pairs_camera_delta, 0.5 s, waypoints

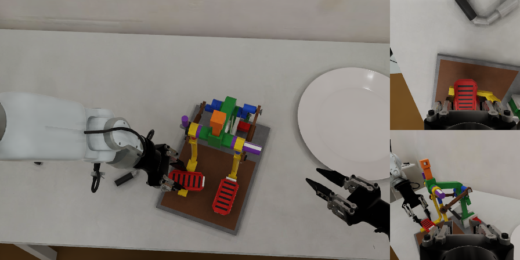R 237 92 917, -67 -43 60, 73 -54 43, 34. L -27 113 1069, 50 38 78, 11 -92 38, 42. Camera 1092, 0 -42 -91

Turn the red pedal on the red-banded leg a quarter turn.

R: rotation rx=-0.1 ry=+0.0 rz=+0.1 grip=+1 | L: position x=-1 y=+5 z=-1 rotation rx=-0.5 ry=-6.5 rz=-16.1 grip=-42
